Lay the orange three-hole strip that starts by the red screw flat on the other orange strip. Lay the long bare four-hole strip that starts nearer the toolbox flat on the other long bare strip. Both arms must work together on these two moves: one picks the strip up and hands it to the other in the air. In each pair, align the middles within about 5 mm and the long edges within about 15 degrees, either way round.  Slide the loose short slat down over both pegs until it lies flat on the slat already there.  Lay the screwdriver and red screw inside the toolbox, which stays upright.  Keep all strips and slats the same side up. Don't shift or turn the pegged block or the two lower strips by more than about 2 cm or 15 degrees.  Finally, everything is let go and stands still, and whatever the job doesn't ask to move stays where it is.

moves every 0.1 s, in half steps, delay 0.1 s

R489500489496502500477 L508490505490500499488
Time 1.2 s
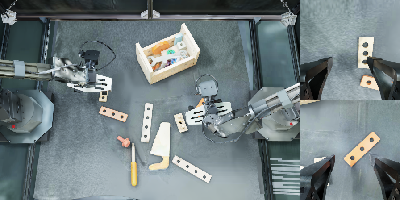C574 R537740318490583554598498522061 L438749334496599517400495508060

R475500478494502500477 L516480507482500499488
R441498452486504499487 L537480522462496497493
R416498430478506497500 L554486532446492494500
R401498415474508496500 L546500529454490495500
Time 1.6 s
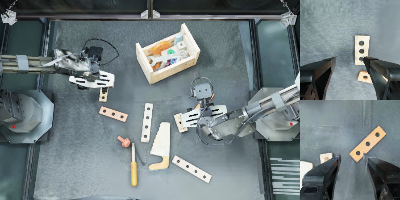C574 R532741313492586550598497520039 L441748335496600501401496510049

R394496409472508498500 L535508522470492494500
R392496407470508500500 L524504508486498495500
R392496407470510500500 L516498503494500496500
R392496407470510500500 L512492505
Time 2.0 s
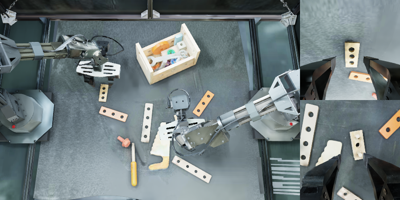C574 R515742297497593536599497516039 L446750337497598483400498507049

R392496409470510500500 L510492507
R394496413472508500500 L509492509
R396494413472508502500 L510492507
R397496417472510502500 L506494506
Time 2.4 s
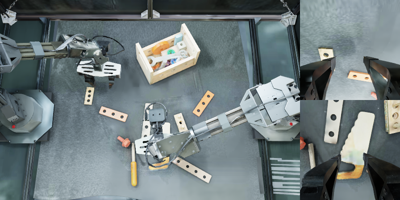C574 R498744282501598520599497511039 L446749338498598482400499507049

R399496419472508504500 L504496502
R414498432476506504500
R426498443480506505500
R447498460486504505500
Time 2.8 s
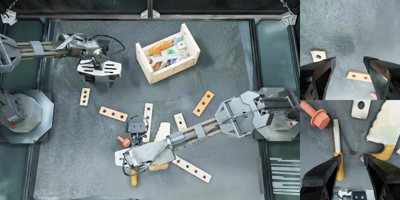C574 R483748269503600506600497506039 L447749338498598482400500507049

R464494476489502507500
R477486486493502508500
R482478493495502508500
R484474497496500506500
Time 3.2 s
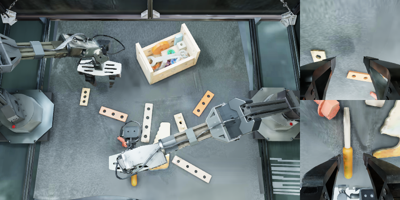C574 R479751265504600502600496506039 L447749338499598482400500507049

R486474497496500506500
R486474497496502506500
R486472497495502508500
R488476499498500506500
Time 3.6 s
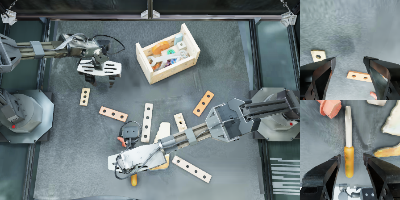C574 R478751264503600502600497505039 L447749338499598482400500507049

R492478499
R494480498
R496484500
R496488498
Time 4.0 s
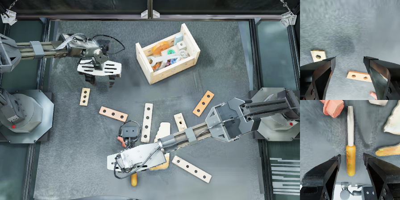C574 R478750264502600501600498505039 L447749338499598482400500507049

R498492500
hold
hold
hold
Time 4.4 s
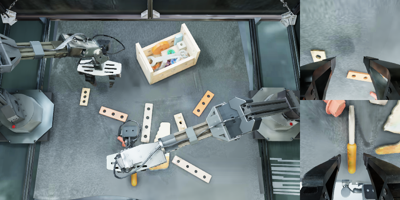C574 R477748264501600501600499505039 L447749338499598482400500507049

hold
R502510500 L492488499
R500518500 L488476499
R502534502 L451474491
R504548502 L417480484500502500500
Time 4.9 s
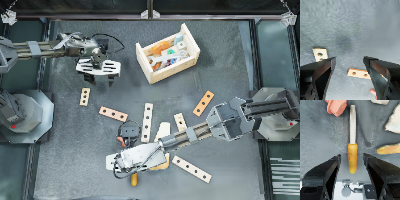C574 R477749264500600500600500505039 L446746338499599483400501508049

R506550502 L403502483
R508548505 L409522482500502502500
R510542505502500494500 L439532486
R512536505502500494500 L465534490
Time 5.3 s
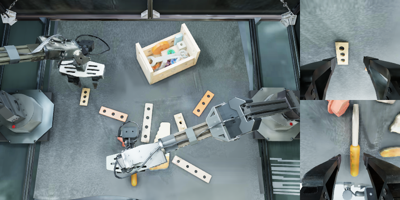C574 R476751264498600499600502505039 L432745335500599484400502509049

R510532505502500494500 L480526495
R510532505502500494500 L486516497
R510528505502500494500 L488512495
R510528505502500494500 L486512495496500506500
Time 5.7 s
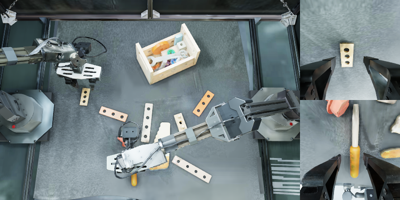C574 R476752264498600500600502505039 L430747335501599485400502510049

R508524503 L488512495
R504514502 L488512495
R504508502 L490510495
R502504500 L494506498
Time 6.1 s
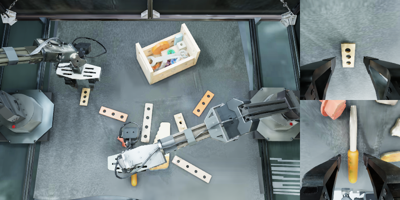C574 R477755264500600500600500505039 L429748335500599484400501510049

L498504498
hold
hold
hold
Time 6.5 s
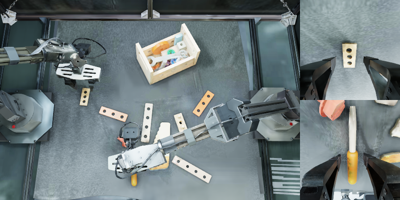C574 R477756264500600501600500505039 L429749335499599483400500510049

hold
R500498498500500500461
R500498500500502500461 L500498500
R500498498500500500475
R498498500500500500482
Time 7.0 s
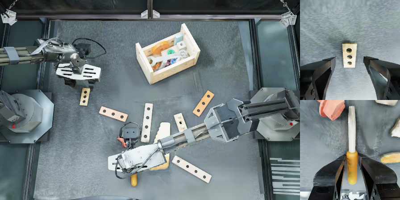C574 R477756264500600501600500505019 L429749334499599483400500510049

R500500500500500500482
R500500500500502500482
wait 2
R500482502
R500462502500498500490
R505420520500488502490
R506378536498478504490
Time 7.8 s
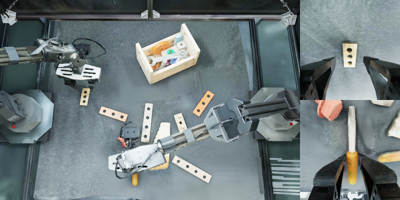C574 R478754265502600501600497506019 L429749334498598483400500510049

R513356569498464506490
R526366596498452504490
R534388617498444502490
R538406625498440502490
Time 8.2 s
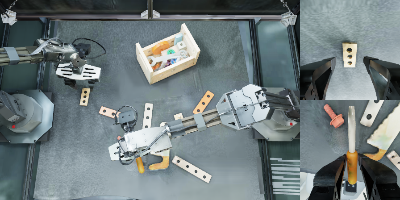C574 R481734277501600501595498532019 L429749334498598483400500510049

R544424627498436502490
R545436629498432504490
R545446631498432504490
R545454631498432504490
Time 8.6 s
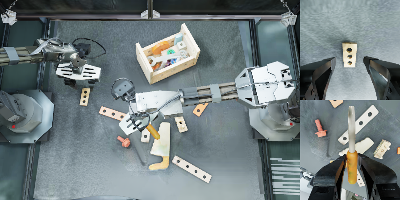C574 R489723300501600501573498569019 L429749334499599483400500510049

R545462631498432502490
R545466631498430502490
R547470629498430502490
R547474629498430502490
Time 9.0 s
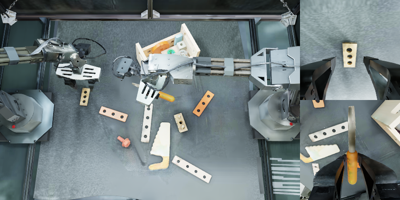C574 R496717324501600501534498594019 L429749334499599483400500510049

R547480631498432502490
R547486631498432502490
R547502629498432502490
R548514627498432502490
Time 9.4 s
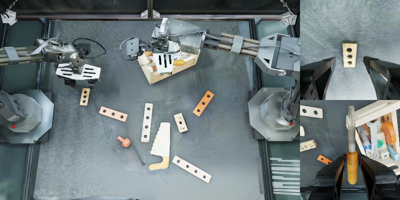C574 R505715348501600501489499599019 L429749334499599483400500510049

R535550599500448502490 L500506500
R523582570500464500490 L500512500
R510604531498480498490 L500524500
R504604506496492500490 L496536498
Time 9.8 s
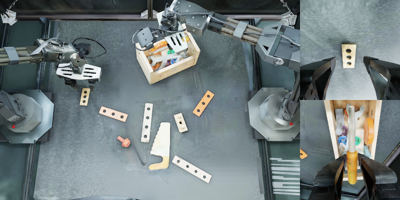C574 R511723366500600502459498591019 L429749335499599484400501510049

R500590496 L494540496
R500576496 L494538496
R502554496 L494530496
R502540494 L494522496
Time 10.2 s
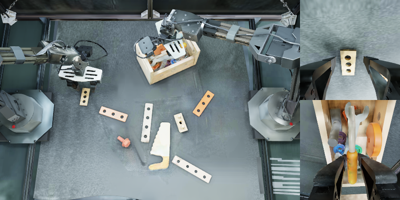C574 R510736367500600502457498590019 L430755335500599484400501510049

R502524494 L494514496
R504516494 L492508495
R504512494 L492508493
R502510494 L494506496
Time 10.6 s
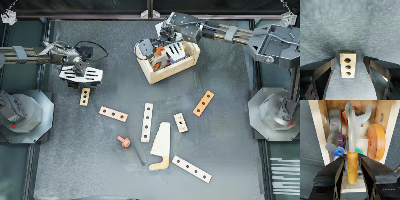C574 R510739367500600502457498590019 L430756335500599484400501510049

R502510494 L492506495
R502512494 L494504496
R502508496 L498502498
hold
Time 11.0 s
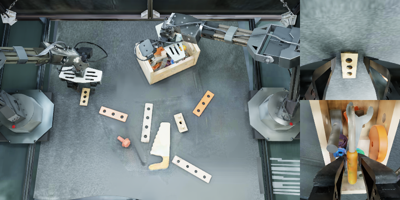C574 R511740366500600501457499590019 L429757335499599483400500510049

hold
hold
hold
R500500500500500498525 L500500500500500500460
R500500500500500500525 L500500500500500500460
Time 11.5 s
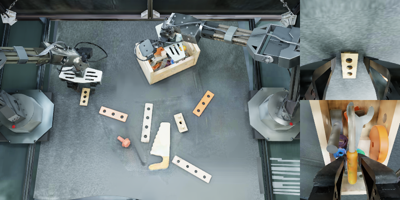C574 R511740366500600501457500590021 L429757335499599483400500510042

R500486500502500500520 L500500500500500500465
R498470502 L500500500500500500472
R496434500 L500500500500500500472
R492398499502502504500 L500500500500500500472
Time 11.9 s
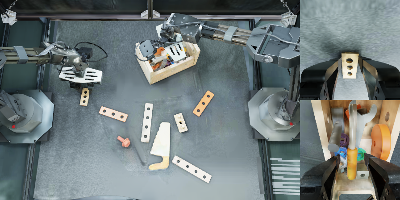C574 R512740366502600500457501590042 L429757335499599483400500510028

R478394466499518516500
R470408436496536524500
R458434405496546532500 L500484500
R457460389494550534500 L500468500
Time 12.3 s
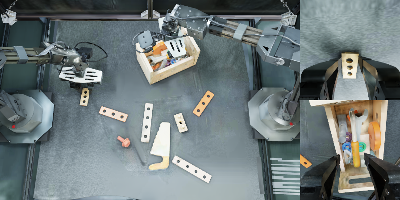C574 R509725361494600499472500596042 L429757334498598483400500510028

R457478387498550536500 L520436493502488498490
R459486391500550536500 L545414489504478496490
R461492395502548536500 L582420473504462496490
R465496401506546534500 L607434461502450496490
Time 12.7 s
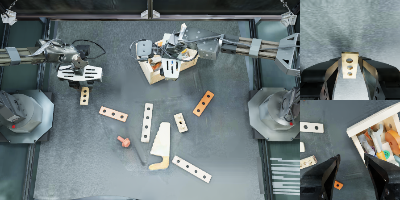C574 R502723342474597502505499600042 L432747332499598482400499499028

R466496410508542531500 L621450454502442496490
R468498414510538529500 L625458452502440496490
R469498420510534527500 L626466450500440496490
R471498428512532525500 L624468450500440496490
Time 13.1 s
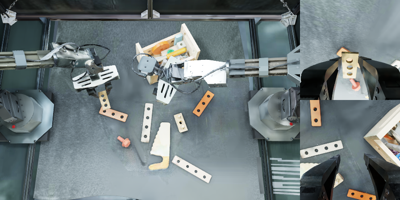C574 R497724327460591515535500594042 L451739325506599484408499462028

R470498432514530523500 L611472457502448496490
R470504432517530521500 L601476461502456496490
R469516430519532517500 L572482473502470496490
R463516429521534517500 L553482484502480496490
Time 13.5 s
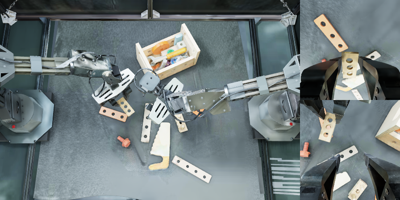C574 R492725315454583531557501582042 L468736317510599486425499434028

R453520447519528517500 L531486492502490496490
R450526465517522515500 L520486497
R456530493511512509500 L512488497
R461528511508504507500 L510490497
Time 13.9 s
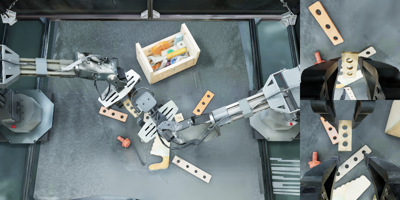C574 R486730307455576546571499570042 L472736316511599487429499429028

R471518514 L510490497
R477510514 L510490497
R483500511 L508490497
R486494503 L504496498
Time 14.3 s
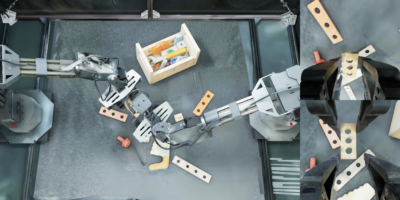C574 R482735308455575548571498570042 L473735316512599488429500429028

R490492501 L504496500
R490492501 L502496500
R490492501
R492492501
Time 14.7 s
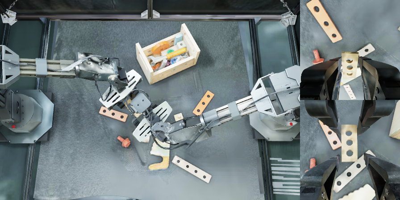C574 R482735309454575548571499570042 L473735315513598488429500429028

R494494500
R496496500
hold
hold
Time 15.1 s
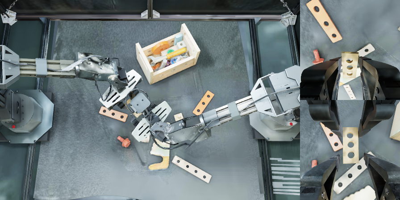C574 R481734309453574548572499570042 L473735315513598488429500429028

hold
hold
R502500500500500498460
R502500500500500498460
R500500500500500500471
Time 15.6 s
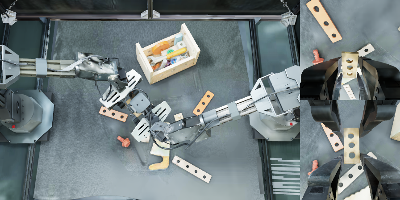C574 R481734309453574548572500570028 L473735316513598488430500429028

R502502500500500500474
R500500502500500500474
R502500500500500500474
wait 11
L500500500500500500522
L500500500500500500522
L500498500500500500517
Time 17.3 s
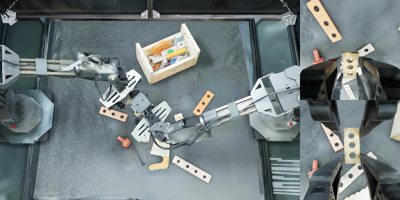C574 R481734309453574548572499570027 L473734315513598488429500429038

hold
R505498492 L495494508
R511498487 L493486510
R532496472500504500490 L479470521
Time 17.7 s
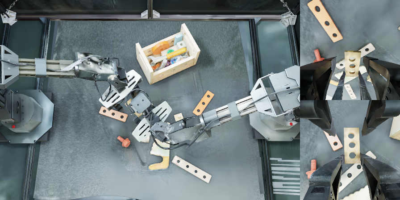C574 R482735309454574549572499569027 L473734315513598488429500430048

R551492459498506500490 L468458532500494500500
R585492452496518498490 L440484526500474500500
R613496459494534496490 L413520510500458502500
R636500469492546495490 L406556492500448502500
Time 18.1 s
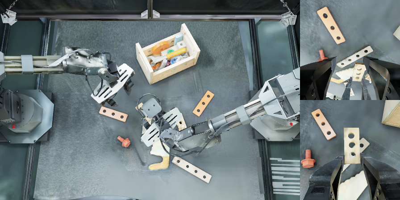C574 R493735304460576551578499562027 L466729318514598489435501424048

R650508476490552493490 L407578484500444502500
R631526483492546493490 L423586481500454502500
R609542485494538496490 L439588482500466502500
R567548488496522496490 L460570491500480502500
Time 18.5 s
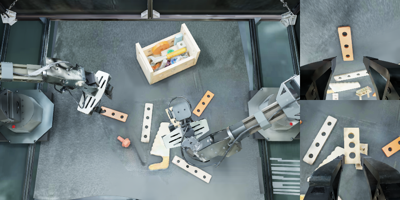C574 R517738301479580556593500536027 L452740315517598493461500408048

R533540492498508498490 L476554496500488504500
R514528495 L486536499500494504500
R506518496 L488526499500496506500
R504512496 L488518499500498506500
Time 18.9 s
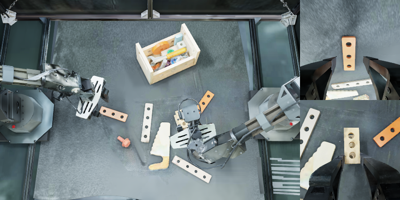C574 R523743300483581555596500529027 L449746315519598494467501406048

R504512496 L488518499500498506500
R504510496 L488516499500498506500
R504510496 L488516499500498506500
R502506496 L492512499
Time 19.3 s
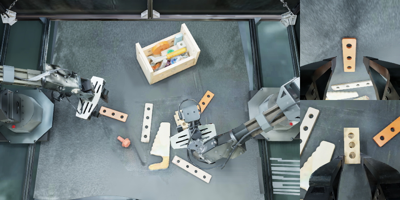C574 R523744300483581556596500529027 L449747315518598495467501405048

R500504498 L494508500
L498504500
hold
hold
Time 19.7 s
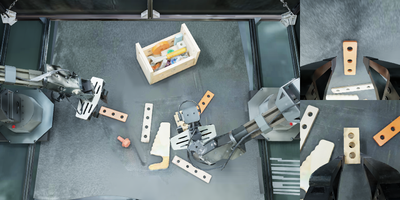C574 R523744299484581556596499530027 L448749315517598495468500405048

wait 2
R498502502
R496506504
R496508504
R496508502
R498508502
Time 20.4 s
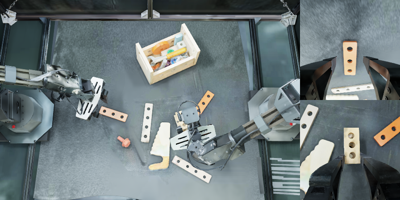C574 R523745299483581556595499530027 L448749315517598495468500405048

R498508502
R500506500
R500504498
R502502496
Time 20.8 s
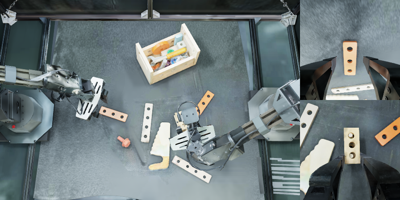C574 R523746299483581556595499530027 L448749315517598495468500405048

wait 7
R500504500
hold
R500506500 L498500500
R498510500
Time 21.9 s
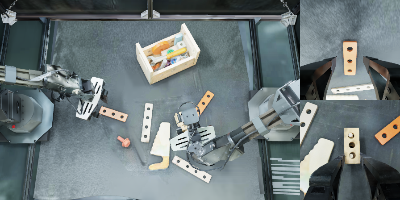C574 R523747299484581556596499529027 L448749315517598495468500405048

R500512502504500500490 L500504500
R500514502506500502490 L500510500
R500514500510498503490 L500522500
R500514500512496505490 L498532498
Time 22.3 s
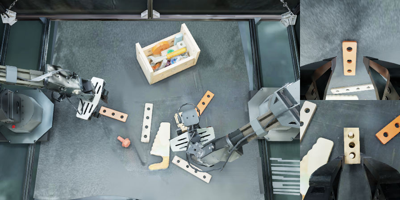C574 R523749299483580558596499529027 L448750315517598495468501405048

R500514502514496503490 L496536498
R500514504514496503490 L496534498
R500510504510498503490 L498524500
R500508502506498502490 L496516500
